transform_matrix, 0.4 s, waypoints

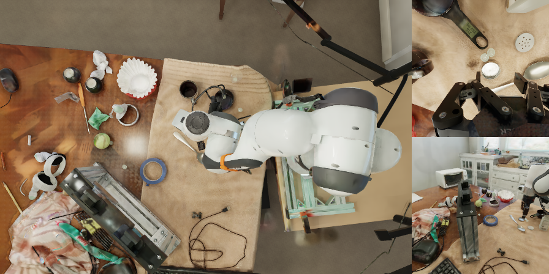R 430 -126 56, 3 0 -100, -17 99 -1, 66. Camera 401 -13 1252, 0 -8 -100, -100 9 -1
matrix: -0.986 -0.167 0.028 0.430 -0.167 0.986 -0.004 -0.126 -0.027 -0.009 -1.000 0.056; gripper: 0.066

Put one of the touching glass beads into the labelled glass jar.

matrix: -0.986 -0.167 -0.005 0.438 -0.167 0.986 0.001 -0.132 0.005 0.002 -1.000 0.014
